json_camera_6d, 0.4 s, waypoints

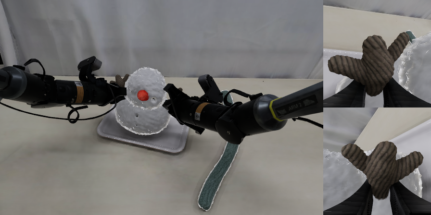R 23 -3 609, -54 -14 83, 54 70 47, 17. L -107 -39 635, 66 -2 75, 75 -3 -66, 16. Camera 498, 3 -75 -66
{"right": {"position": [0.023, -0.003, 0.609], "rotation": [0.644, -0.704, 0.300, 0.541, 0.696, 0.473], "gripper": 0.017}, "left": {"position": [-0.107, -0.039, 0.635], "rotation": [-0.038, -0.999, 0.005, 0.751, -0.031, -0.660], "gripper": 0.016}}

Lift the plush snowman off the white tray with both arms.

{"right": {"position": [0.019, -0.018, 0.579], "rotation": [0.593, -0.737, 0.325, 0.551, 0.665, 0.504], "gripper": 0.000}, "left": {"position": [-0.110, -0.047, 0.601], "rotation": [-0.075, -0.997, 0.000, 0.781, -0.058, -0.622], "gripper": 0.000}}
